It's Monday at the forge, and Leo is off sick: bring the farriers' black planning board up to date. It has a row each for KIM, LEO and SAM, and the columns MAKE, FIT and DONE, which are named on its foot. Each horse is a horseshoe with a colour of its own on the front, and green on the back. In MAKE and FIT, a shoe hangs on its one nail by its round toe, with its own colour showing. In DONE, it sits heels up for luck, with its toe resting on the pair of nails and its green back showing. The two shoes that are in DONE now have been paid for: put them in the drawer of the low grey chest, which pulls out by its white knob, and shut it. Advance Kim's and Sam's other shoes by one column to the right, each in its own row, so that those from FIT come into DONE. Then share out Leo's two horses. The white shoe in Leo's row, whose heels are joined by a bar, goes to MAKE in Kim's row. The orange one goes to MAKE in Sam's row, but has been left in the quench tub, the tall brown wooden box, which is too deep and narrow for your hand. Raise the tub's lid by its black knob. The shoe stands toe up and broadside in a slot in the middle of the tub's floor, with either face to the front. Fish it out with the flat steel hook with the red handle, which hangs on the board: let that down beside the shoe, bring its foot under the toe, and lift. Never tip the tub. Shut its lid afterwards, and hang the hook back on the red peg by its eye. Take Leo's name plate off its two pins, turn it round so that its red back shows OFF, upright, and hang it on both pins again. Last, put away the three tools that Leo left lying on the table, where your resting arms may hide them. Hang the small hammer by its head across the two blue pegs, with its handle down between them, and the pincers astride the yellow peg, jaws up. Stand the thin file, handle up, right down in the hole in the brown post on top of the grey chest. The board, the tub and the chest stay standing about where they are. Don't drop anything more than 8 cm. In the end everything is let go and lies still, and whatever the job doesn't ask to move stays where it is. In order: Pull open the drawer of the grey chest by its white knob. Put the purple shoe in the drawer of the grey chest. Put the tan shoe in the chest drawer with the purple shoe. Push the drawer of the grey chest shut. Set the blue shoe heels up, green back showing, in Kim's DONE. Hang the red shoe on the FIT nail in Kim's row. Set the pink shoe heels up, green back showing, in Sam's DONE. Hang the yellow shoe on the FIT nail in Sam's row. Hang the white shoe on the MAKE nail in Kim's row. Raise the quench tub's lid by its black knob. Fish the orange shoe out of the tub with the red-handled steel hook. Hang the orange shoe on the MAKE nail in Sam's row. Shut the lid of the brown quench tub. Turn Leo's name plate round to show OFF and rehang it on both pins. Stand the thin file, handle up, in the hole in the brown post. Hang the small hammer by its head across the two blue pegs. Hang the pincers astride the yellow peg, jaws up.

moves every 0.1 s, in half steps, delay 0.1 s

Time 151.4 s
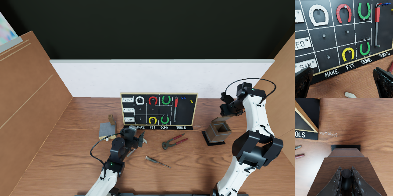C546 R613661367496596529599501510014 L481667346541521589591500458081

R499502521
R499500510
R499500507
R499500507
R499500504
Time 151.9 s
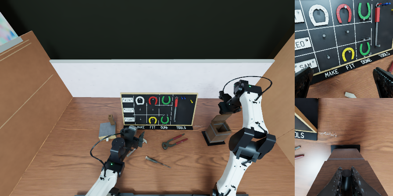C546 R612662370497597524599501510014 L481667346541521589591500458081

R499500504
R499500504
R499500504
R499500504
R499500504501498499518
R499500504501498499518
R497500500500498500510
R496502499
R496502499
